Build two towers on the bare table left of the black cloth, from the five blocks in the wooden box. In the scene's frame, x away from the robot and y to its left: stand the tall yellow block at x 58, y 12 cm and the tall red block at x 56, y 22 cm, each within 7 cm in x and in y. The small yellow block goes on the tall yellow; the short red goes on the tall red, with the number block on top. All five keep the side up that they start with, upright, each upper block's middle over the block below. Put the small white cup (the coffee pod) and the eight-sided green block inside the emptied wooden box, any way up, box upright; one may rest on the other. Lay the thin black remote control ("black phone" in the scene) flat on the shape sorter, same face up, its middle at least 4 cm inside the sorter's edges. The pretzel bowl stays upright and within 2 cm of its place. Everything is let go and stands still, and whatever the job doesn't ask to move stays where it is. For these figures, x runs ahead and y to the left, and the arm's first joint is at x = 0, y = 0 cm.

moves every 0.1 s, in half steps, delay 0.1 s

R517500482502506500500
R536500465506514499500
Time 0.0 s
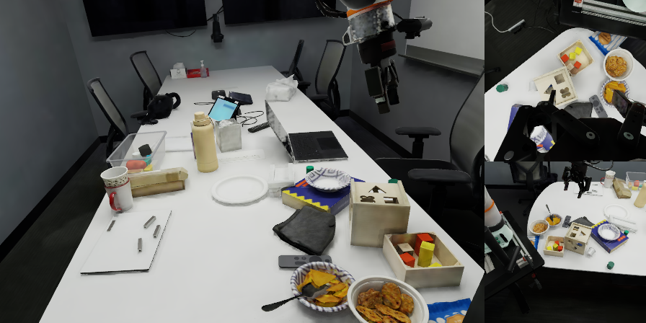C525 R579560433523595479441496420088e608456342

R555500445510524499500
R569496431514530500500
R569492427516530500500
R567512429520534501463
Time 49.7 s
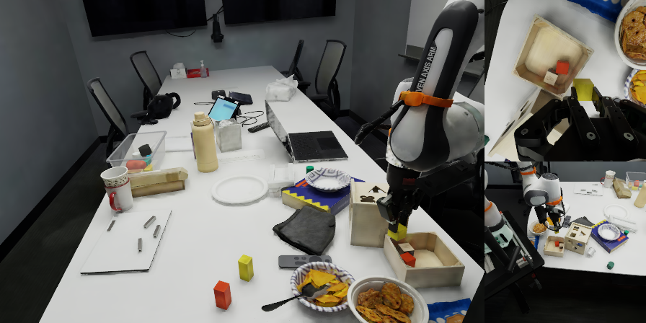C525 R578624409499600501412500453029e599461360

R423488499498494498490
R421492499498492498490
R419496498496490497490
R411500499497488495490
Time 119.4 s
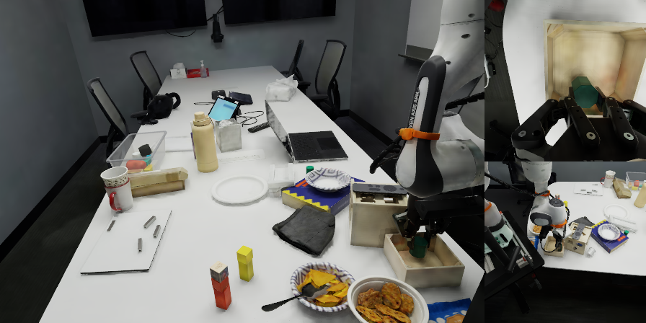C525 R598646417502600499400502500037e600479386

R484504502
R484504502
R484504502
R486504500
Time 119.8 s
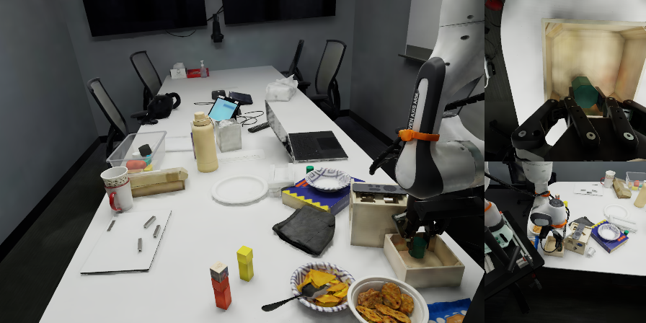C525 R598646417501600499400501500037e600479386

R492502501
hold
hold
hold
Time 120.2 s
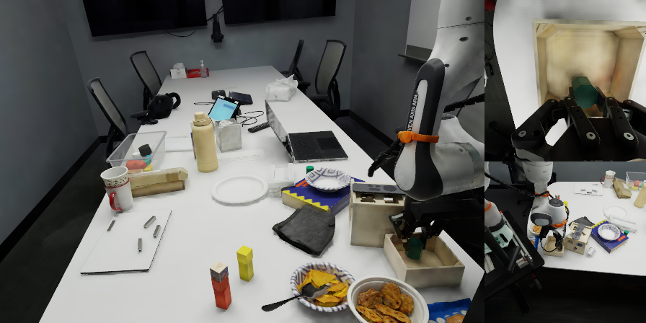C525 R596647417500600500400500501037e600480387

hold
hold
hold
hold
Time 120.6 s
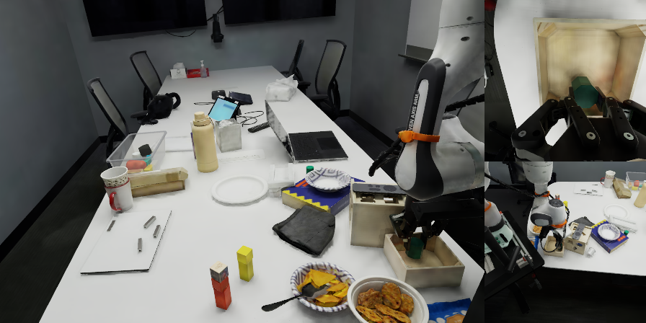C525 R596647418500600500400500502037e601480387

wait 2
R502500498500500500514
R502498498500500500512
R502498498500500500512
R502498498500500500507
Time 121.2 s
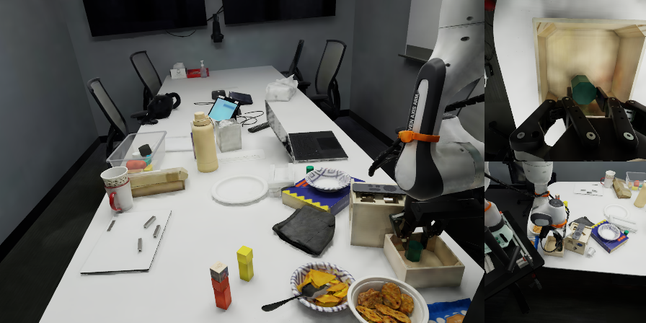C525 R596647418500600500400500502046e601480387

R500474498
R500450498
R500408498
R501370492
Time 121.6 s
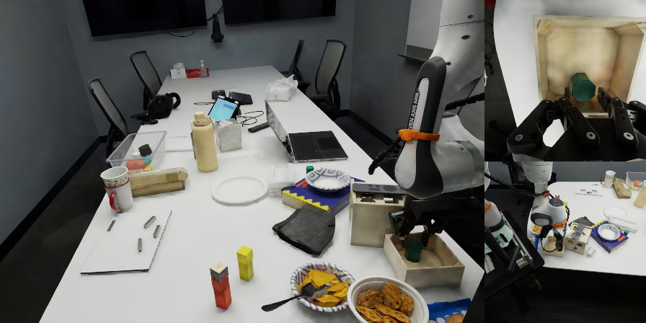C525 R596645419500600501400500502049e601477385

R504336488496502499500
R504314484496504499500
R503354480
R503358490496510501500
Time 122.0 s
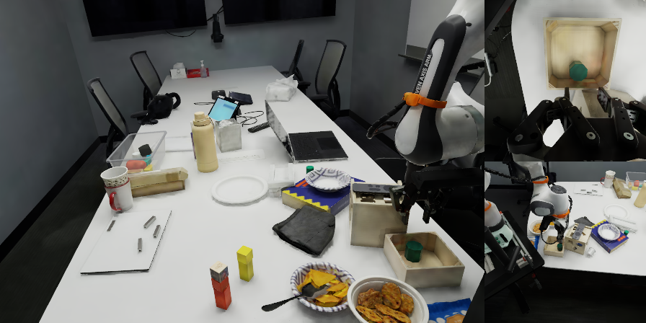C525 R596626421500600500400500502049e604465368

R502362500493516503500
R502368539491524505518
R501372575491528505518
R498404595491526505516
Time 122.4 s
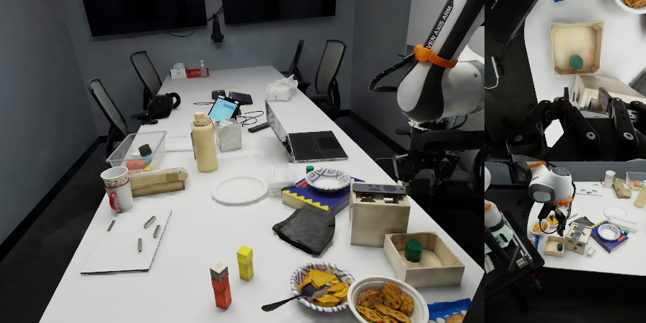C525 R598608425500600498400500509056e607457350

R498438599489526506506
R498470597489524506500
R495492572489518504500
R495510576487518504500
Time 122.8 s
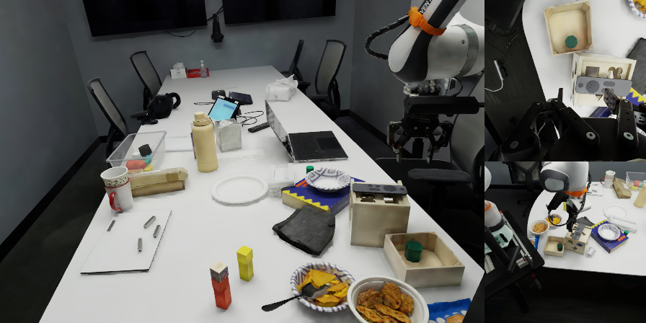C525 R599596439498600497402498520067e608457349

R494520580487520504500
R495524592485522506500
R495522578487518506500
R495536576487518504500
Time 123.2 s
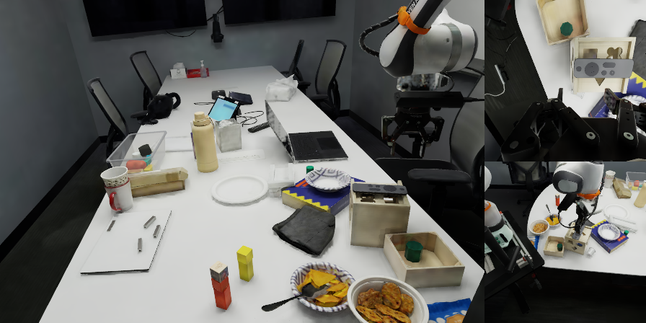C525 R599597450497600494404498528067e607460359

R493550574487520504500
R491562577487522504500
R491554563489518504500
R492566555489518504500
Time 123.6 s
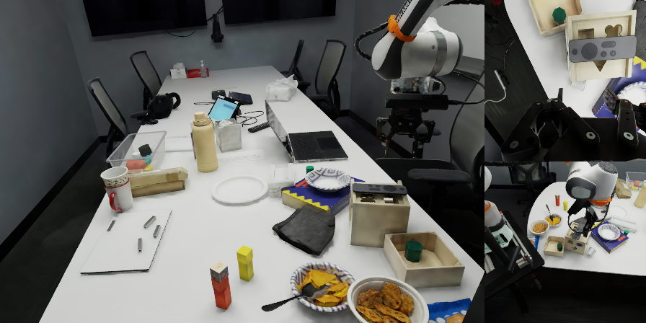C525 R600602460495599491407498536067e607466370

R491576545489518504500
R492586543487518504500
R491574537489516504500
R491580533492516503500
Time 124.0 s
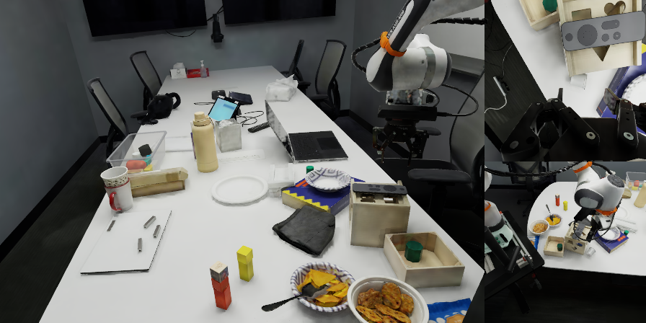C525 R600613466493599488409499542067e606473381

R490584527492516503500
R489584523493514503500
R489578523493514503500
R489570521496512501500
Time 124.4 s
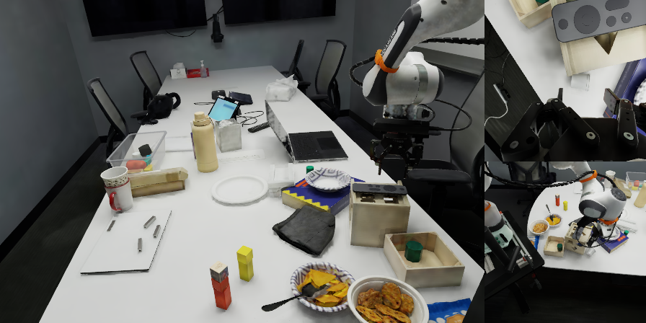C525 R600624468492598485412500547067e606481389

R489558519498510502500
R490548515500508502500
R490540513500506502500
R488532510500506502500
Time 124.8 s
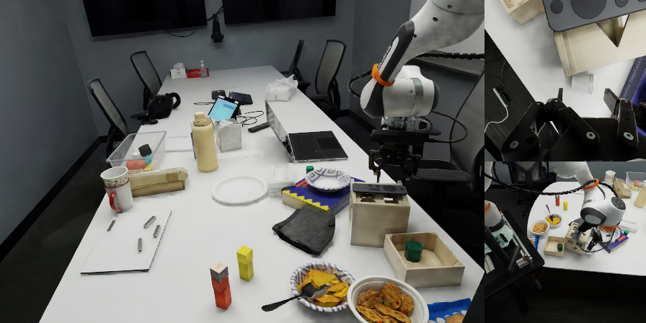C525 R601632470492598483413501550067e605487394

R489528508500506502500
R489526508499506504500
R489526508499506504500
R489528508e484522514
